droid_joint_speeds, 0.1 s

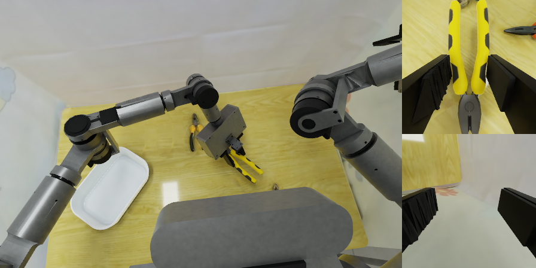R joints -128 -106 126 108 -97 -131 25, 406 -426 357, 54 -1 -84, 84 -4 54, 72. L joints -23 91 -9 -51 -111 74 68, 293 -96 73, -42 -37 -83, -66 75 0, 42. Camera 82 40 824, 37 -4 -93, -11 -99 0

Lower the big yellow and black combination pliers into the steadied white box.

[0.00, 0.00, 0.00, 0.00, 0.00, 0.00, 0.00, 0.00, 0.20, -0.15, -0.37, -0.52, 0.25, 0.62, 0.32, 1.00]
